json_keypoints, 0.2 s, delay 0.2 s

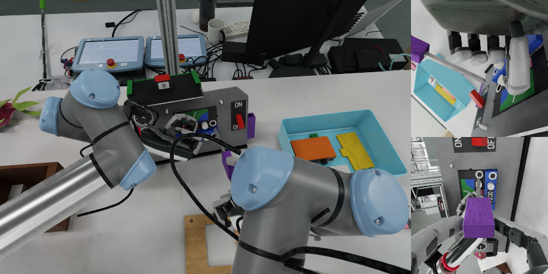R 495 -129 190, 88 34 -33, -34 -3 -94, 36, tips -6 79 237, -4 136 227, -24 81 150, -42 83 144, -64 89 139. L 684 -42 143, 74 -65 -14, -40 -27 -88, 0, tips 8 114 218, 3 129 218, 19 91 151, 38 92 152, 53 88 141. Camera 216 -44 794, 53 -4 -85, -6 -100 1
{"right": {"points": [388.9, -169.4, 230.2, 504.1, -128.1, 216.3, 485.1, -129.8, 164.1], "thumb": [-6.4, 78.6, 236.9], "index": [-4.1, 136.2, 226.9], "middle": [-23.6, 80.8, 149.6], "ring": [-42.3, 83.3, 144.2], "little": [-64.3, 88.5, 139.1]}, "left": {"points": [594.5, 36.1, 159.2, 679.8, -45.1, 134.2, 687.7, -39.7, 151.8], "thumb": [7.9, 114.1, 218.2], "index": [3.5, 128.9, 218.3], "middle": [18.5, 91.2, 151.4], "ring": [37.6, 91.9, 151.8], "little": [52.7, 88.3, 140.5]}}

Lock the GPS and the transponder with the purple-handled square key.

{"right": {"points": [406.0, -162.3, 226.2, 515.1, -123.6, 193.2, 508.0, -124.7, 174.6], "thumb": [-6.3, 77.9, 237.1]}, "left": {"points": [594.7, 36.4, 159.2, 680.0, -44.9, 134.4, 687.9, -39.5, 151.9], "thumb": [7.9, 113.9, 218.3], "index": [3.5, 128.8, 218.2], "middle": [18.5, 91.2, 151.3]}}
